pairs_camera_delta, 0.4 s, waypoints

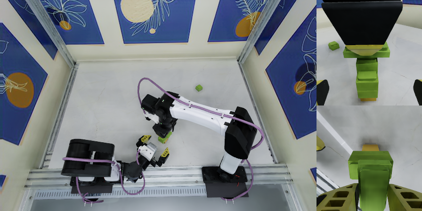R 32 121 781, 1 51 86, 60 -69 40, 30. L -1 175 771, 59 -63 50, 80 51 -31, 92. Camera 851, -1 -51 -86

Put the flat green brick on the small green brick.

R: position x=-2 y=+2 z=-1 rotation rx=+0.1 ry=-0.5 rz=-0.1 grip=-12 | L: position x=+0 y=+0 z=+0 rotation rx=-0.3 ry=+0.1 rz=+0.2 grip=+1
